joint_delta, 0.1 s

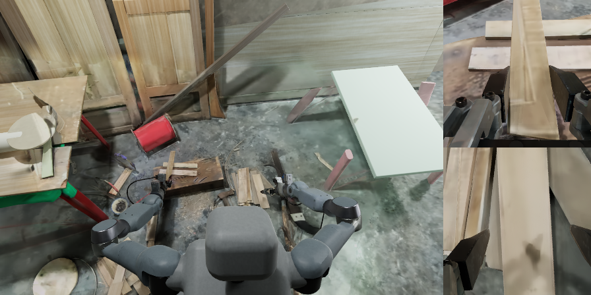R joints -7 45 -76 61 104 -18 -11, 525 -242 71, 33 42 -85, 19 -91 -38, 77. L joints 23 -37 55 -68 -82 -11 -10, 615 362 143, 81 -10 -57, -9 -100 4, 35. Camera -105 39 1604, 53 -1 -85, -2 -100 -1

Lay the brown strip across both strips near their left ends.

R499499499501499500500501 L497501498501498501502465
